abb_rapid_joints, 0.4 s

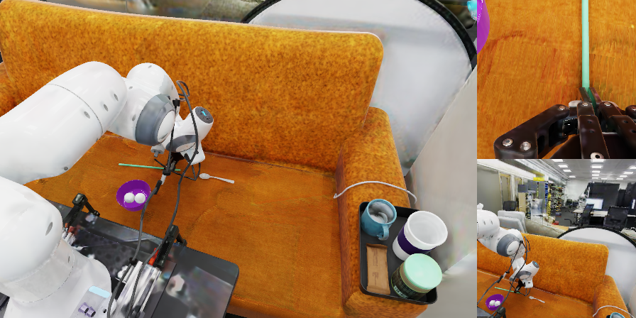R joints -3 94 11 -66 32 145 45, 560 132 10, -14 47 -87, 98 22 -4, 5. Camera -74 -383 1065, 57 20 -79, 33 -94 0
MoveAbsJ [-2.9,94.3,11.4,-65.7,31.7,145.0,45.3], vmax, fine, tool0;
g_MoveTo 5.1;

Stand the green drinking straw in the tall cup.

MoveAbsJ [-3.2,93.2,11.6,-67.1,32.0,146.1,45.1], vmax, fine, tool0;
g_MoveTo 0.0;
